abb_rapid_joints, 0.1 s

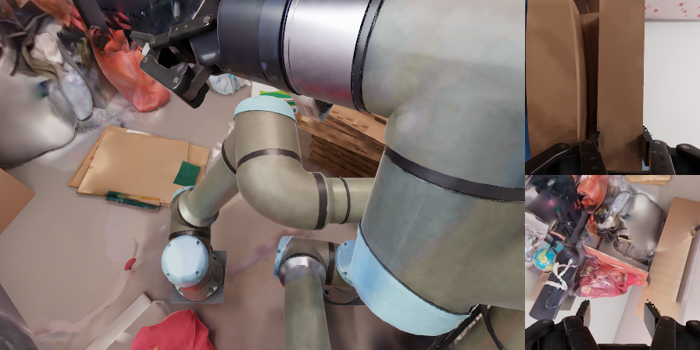R joints 83 -136 72 -84 -34 -48, 85 127 1027, 57 76 -30, -81 46 -35, 60. L joints 4 -60 66 6 25 -102, 428 -440 588, 94 -34 -8, 8 0 100, 41. Camera -181 31 1202, 49 -1 -87, 1 -100 1
T_ROB_R: MoveAbsJ [83.3,-136.4,71.9,-83.5,-34.4,-48.5], vmax, fine, tool0;
T_ROB_R: g_MoveTo 59.6;
T_ROB_L: MoveAbsJ [4.5,-60.2,65.7,6.5,25.2,-102.0], vmax, fine, tool0;
T_ROB_L: g_MoveTo 40.8;

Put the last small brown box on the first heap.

T_ROB_R: g_MoveTo 60.3;
T_ROB_L: MoveAbsJ [4.5,-60.1,66.0,6.3,25.2,-102.0], vmax, fine, tool0;
T_ROB_L: g_MoveTo 0.5;
